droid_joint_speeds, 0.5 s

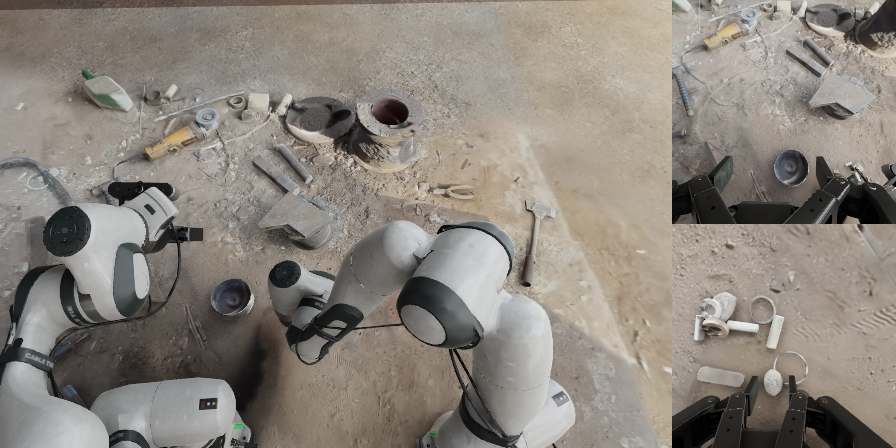R joints 26 25 28 -135 -23 156 133, 269 124 23, -3 3 -100, -88 -48 1, 37. L joints 7 -64 4 -163 -3 129 10, 355 356 400, 51 -1 -86, -1 -100 1, 89. Camera -95 -26 1170, 53 4 -85, 4 -100 -2

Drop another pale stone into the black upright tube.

[0.02, 0.02, -0.02, 0.00, -0.02, 0.02, 0.02, 0.59, 0.00, 0.00, 0.00, 0.00, 0.00, 0.00, 0.00, 0.00]
